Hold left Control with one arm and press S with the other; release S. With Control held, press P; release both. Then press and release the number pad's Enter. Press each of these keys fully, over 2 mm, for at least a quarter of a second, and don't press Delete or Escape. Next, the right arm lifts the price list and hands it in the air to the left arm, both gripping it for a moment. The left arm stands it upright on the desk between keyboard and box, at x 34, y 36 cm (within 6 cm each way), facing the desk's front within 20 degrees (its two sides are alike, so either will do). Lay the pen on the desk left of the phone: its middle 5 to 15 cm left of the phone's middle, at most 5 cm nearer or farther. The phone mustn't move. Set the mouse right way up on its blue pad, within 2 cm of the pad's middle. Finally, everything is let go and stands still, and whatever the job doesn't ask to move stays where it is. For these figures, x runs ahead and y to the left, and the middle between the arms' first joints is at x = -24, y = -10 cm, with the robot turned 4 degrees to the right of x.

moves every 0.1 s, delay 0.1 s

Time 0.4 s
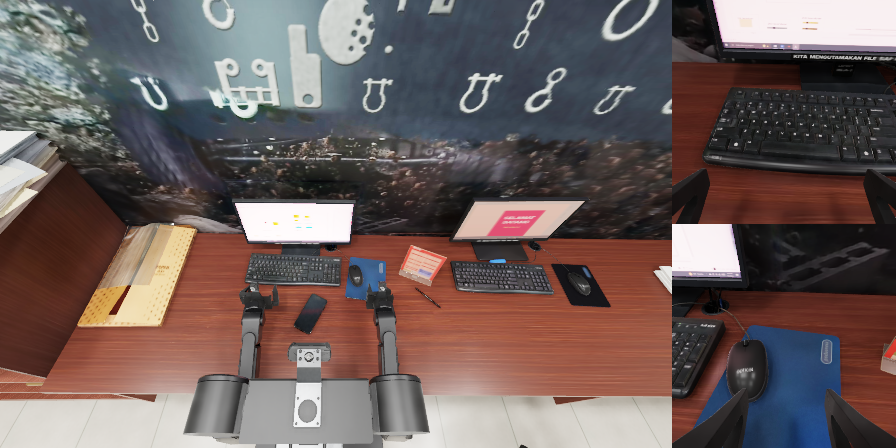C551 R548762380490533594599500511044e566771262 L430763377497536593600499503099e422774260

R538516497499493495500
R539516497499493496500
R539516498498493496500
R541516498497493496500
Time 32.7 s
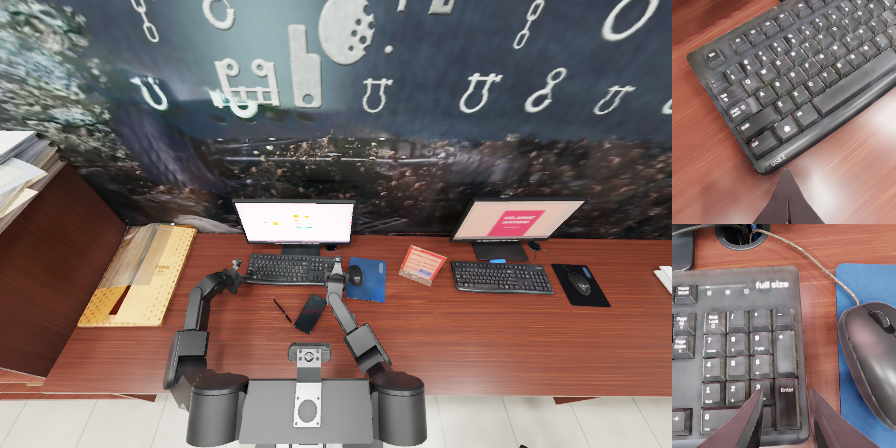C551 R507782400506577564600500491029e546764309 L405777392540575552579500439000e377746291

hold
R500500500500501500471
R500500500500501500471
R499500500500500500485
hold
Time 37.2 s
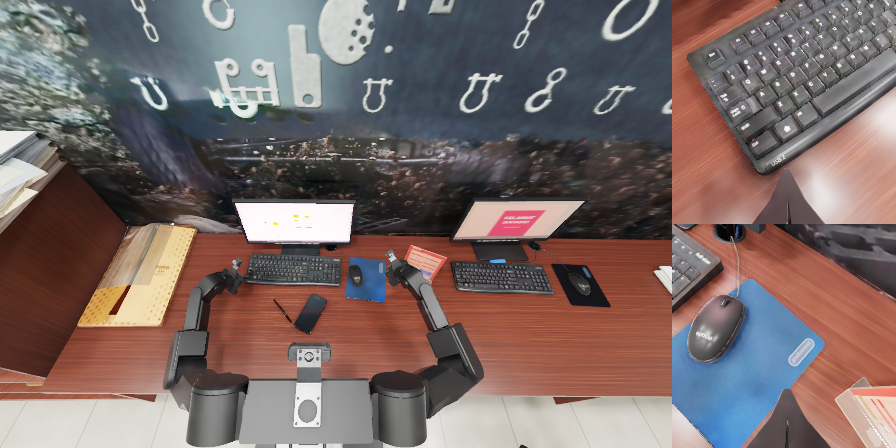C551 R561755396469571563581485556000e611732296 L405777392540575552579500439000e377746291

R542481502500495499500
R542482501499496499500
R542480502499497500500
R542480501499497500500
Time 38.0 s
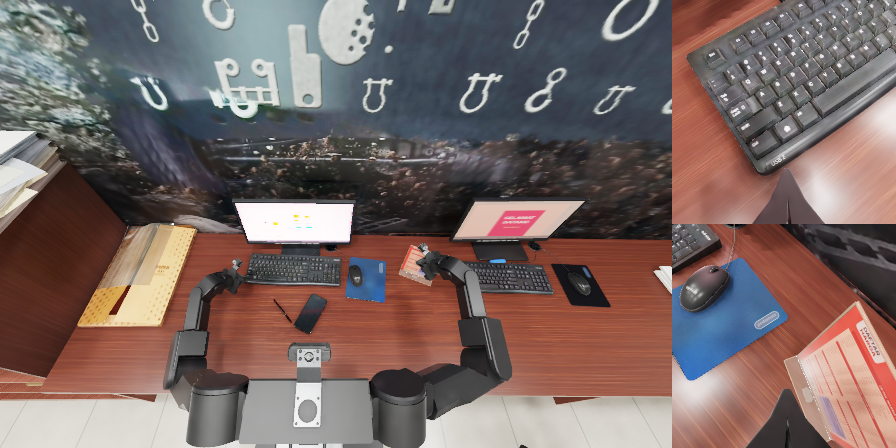C551 R589741394457574552568488572000e621712295 L405777392540575552579500439000e377746291

R542484500497500501500
R542485500496501501500
R540485500495502501500
R536486501496502501500
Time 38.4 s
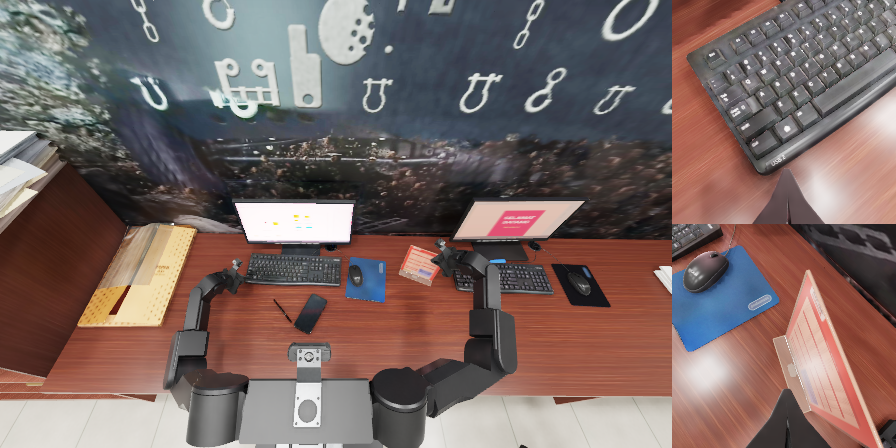C551 R601736394455576547566493575000e621706298 L405777392540575552579500439000e377746291

R528490501498502501500
R523493502498503502500
R518495501497502501500
R516493502498502501500
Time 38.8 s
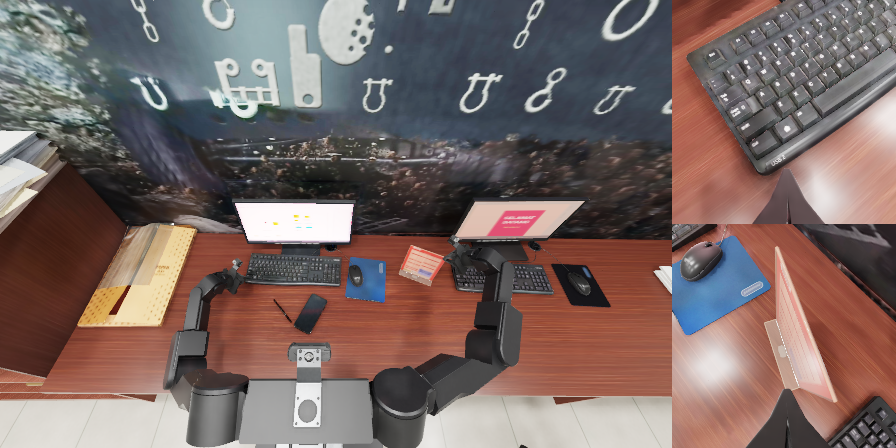C551 R613732393456578544567497574000e621701302 L405777392540575552579500439000e377746291

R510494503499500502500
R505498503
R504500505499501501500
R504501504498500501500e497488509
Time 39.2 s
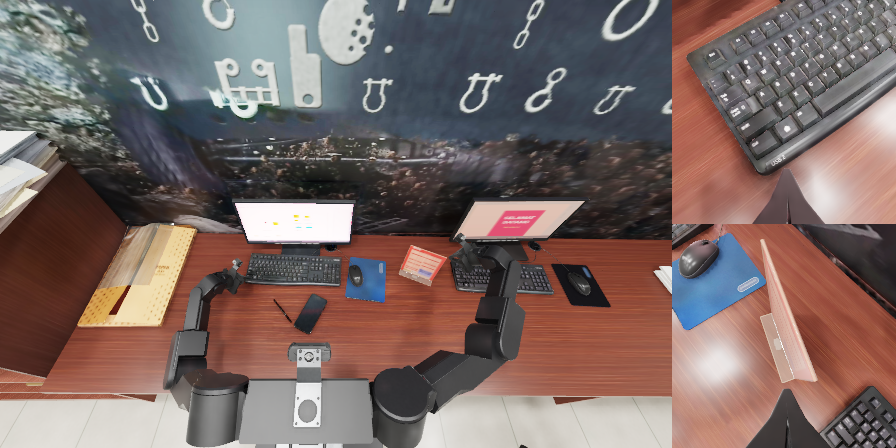C551 R617731393455578543567499574000e620698305 L405777392540575552579500439000e377746291

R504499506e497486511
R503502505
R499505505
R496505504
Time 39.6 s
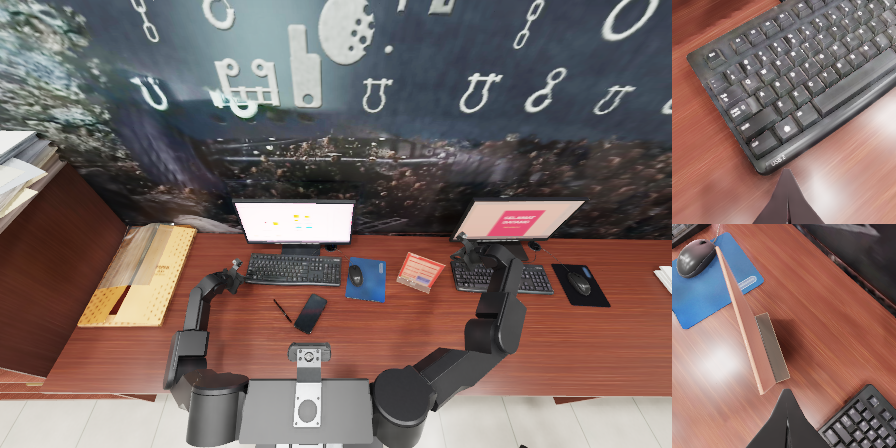C551 R618731395454578542568500574000e619695308 L405777392540575552579500439000e377746291

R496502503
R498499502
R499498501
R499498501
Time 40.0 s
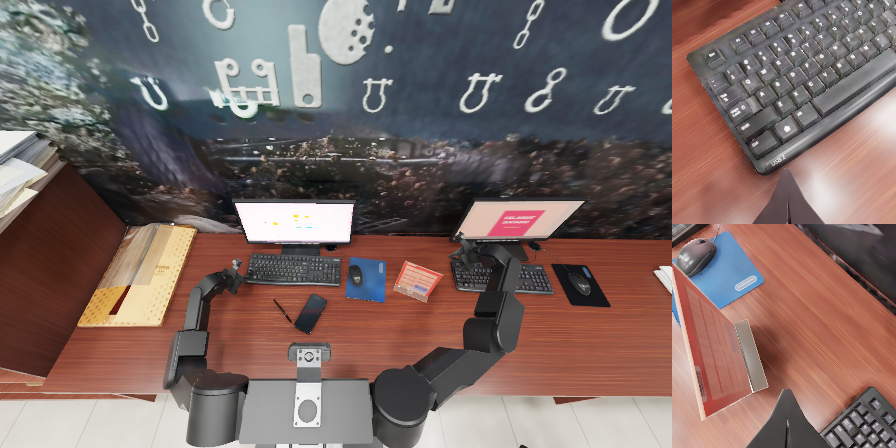C551 R617732395454578542567500574000e619695308 L405777392540575552579500439000e377746291

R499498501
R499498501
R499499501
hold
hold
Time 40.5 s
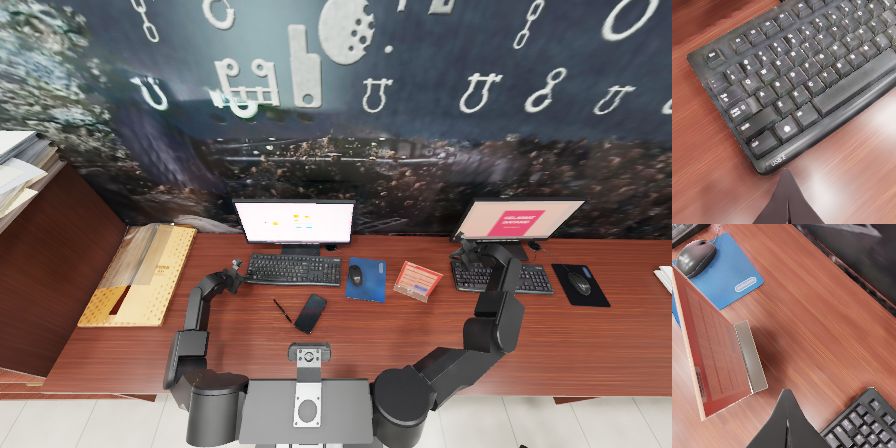C551 R617732396454578542567500574000e619695308 L405777392540575552579500439000e377746291

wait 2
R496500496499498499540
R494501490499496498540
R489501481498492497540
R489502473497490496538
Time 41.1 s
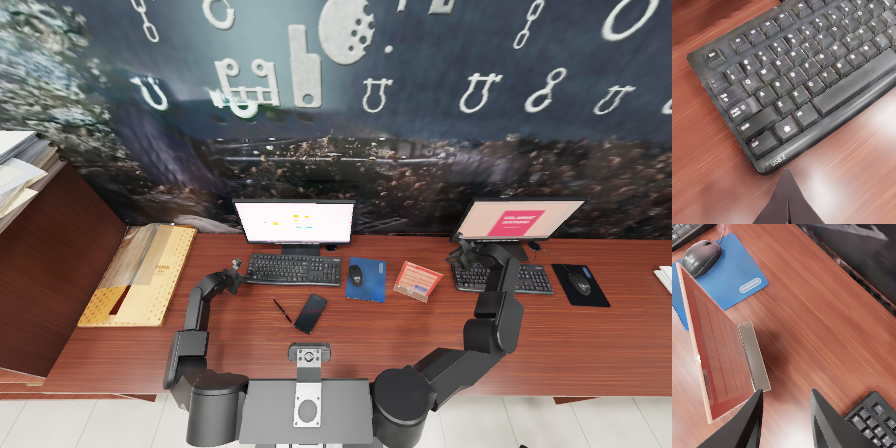C551 R614732393452578539564501577043e620695306 L405777392540575552579500439000e377746291

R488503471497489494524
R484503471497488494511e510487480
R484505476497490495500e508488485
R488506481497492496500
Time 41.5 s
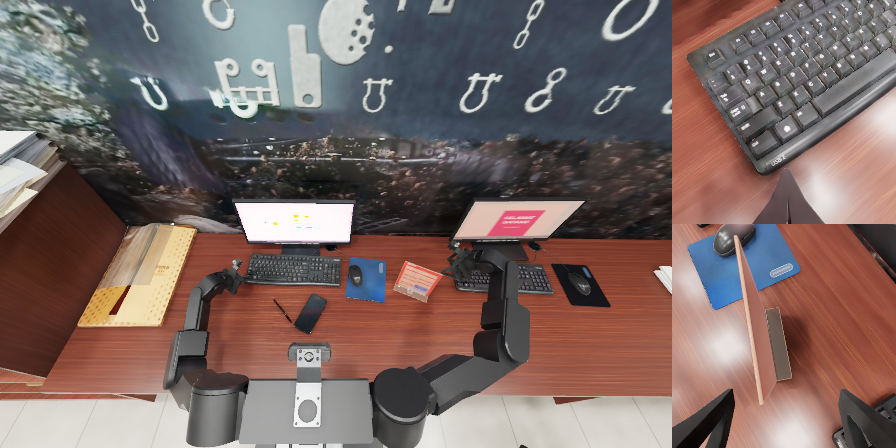C551 R610735383453584529553501585066e623694301 L405777392540575552579500439000e377746291

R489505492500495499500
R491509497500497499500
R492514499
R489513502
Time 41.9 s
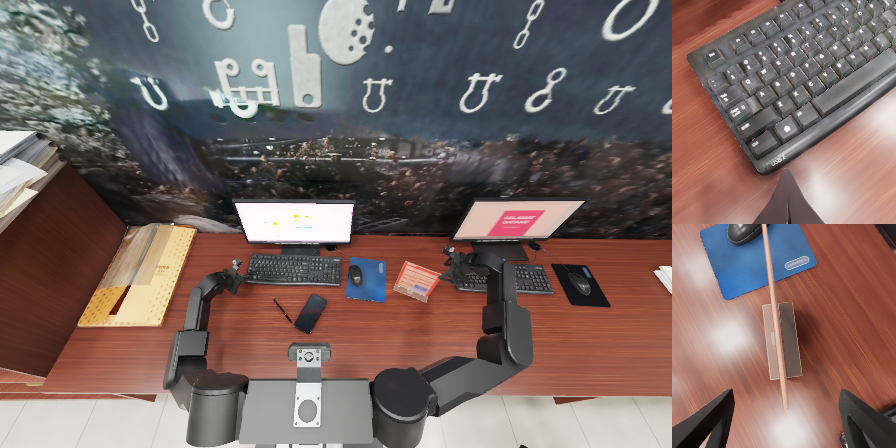C551 R608737382453584528551500586067e623694299 L405777392540575552579500439000e377746291

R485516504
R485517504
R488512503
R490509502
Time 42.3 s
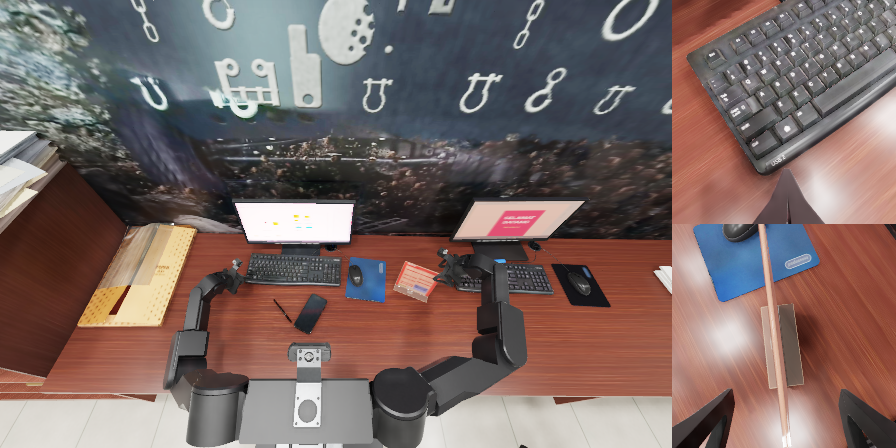C551 R603743384452584527550500586067e622698300 L405777392540575552579500439000e377746291

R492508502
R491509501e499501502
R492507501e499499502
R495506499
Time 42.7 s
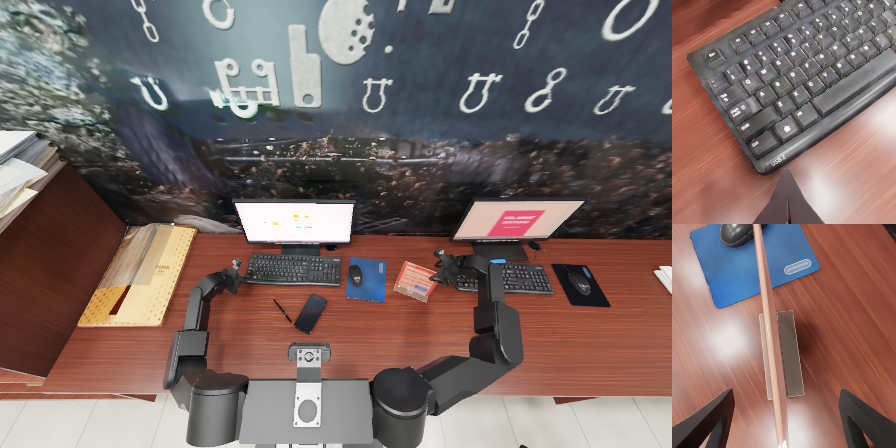C551 R601746384452583527550501586067e622699301 L405777392540575552579500439000e377746291

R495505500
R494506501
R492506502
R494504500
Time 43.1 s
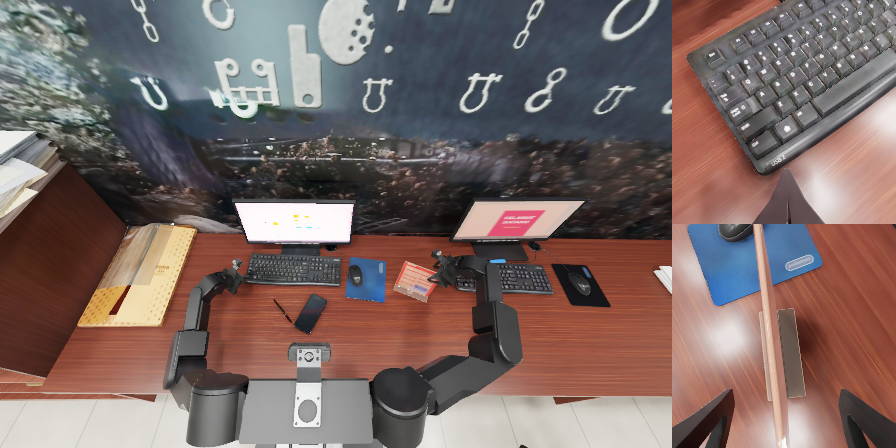C551 R600748385453584528550500587067e621700302 L405777392540575552579500439000e377746291

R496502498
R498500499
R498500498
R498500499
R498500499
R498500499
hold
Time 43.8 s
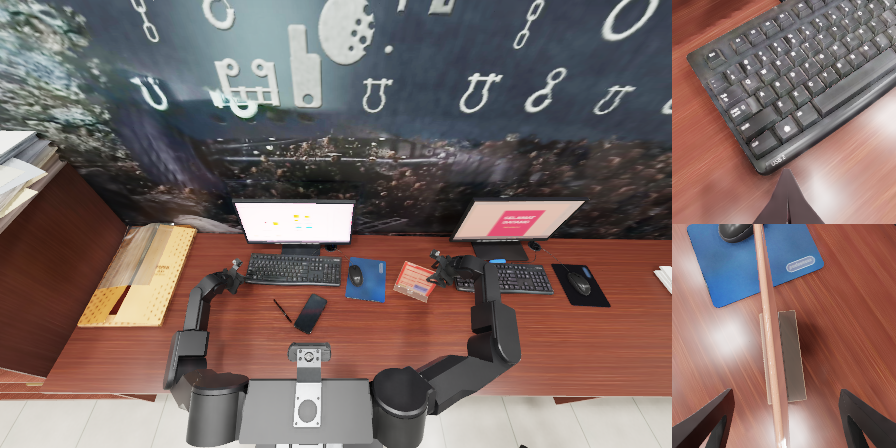C551 R600748385452584527550500587067e621700302 L405777392540575552579500439000e377746291

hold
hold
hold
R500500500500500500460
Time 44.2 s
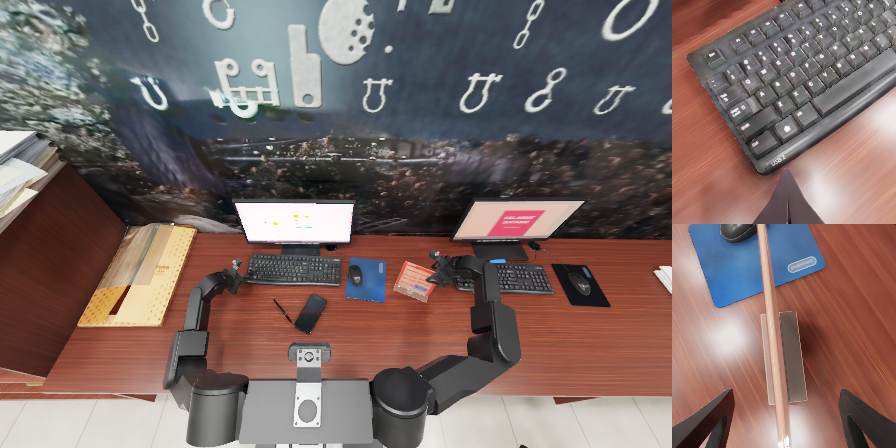C551 R599748385452584527549500587067e621700302 L405777392540575552579500439000e377746291

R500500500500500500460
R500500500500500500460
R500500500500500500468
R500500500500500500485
